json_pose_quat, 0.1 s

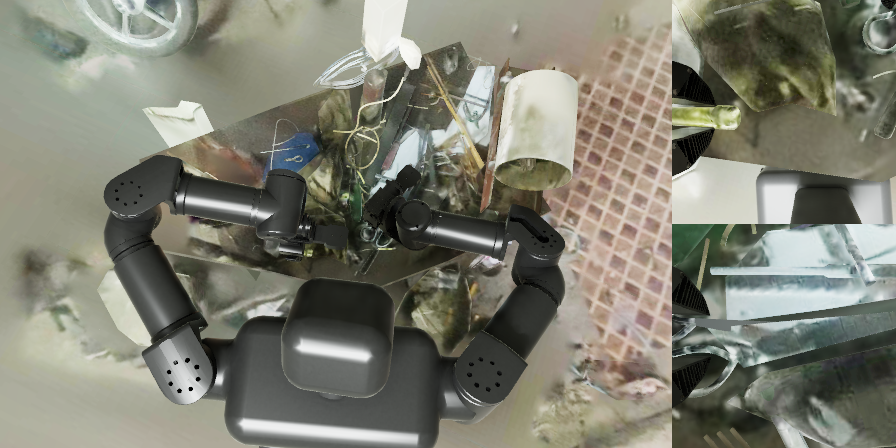R 401 -93 14, 5 -3 -100, -59 -81 0, 33. L 299 117 77, 0 0 -100, -100 7 0, 19. Camera 5 3 1254, 30 2 -95, 8 -100 1
{"right": {"position": [0.401, -0.093, 0.014], "rotation": [0.008, 0.951, -0.308, 0.031], "gripper": 0.033}, "left": {"position": [0.299, 0.117, 0.077], "rotation": [0.002, 0.682, -0.731, 0.001], "gripper": 0.019}}

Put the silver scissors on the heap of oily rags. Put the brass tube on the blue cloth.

{"right": {"position": [0.401, -0.094, 0.034], "rotation": [0.009, 0.951, -0.308, 0.031], "gripper": 0.000}, "left": {"position": [0.361, 0.130, 0.079], "rotation": [0.002, 0.694, -0.720, 0.001], "gripper": 0.000}}
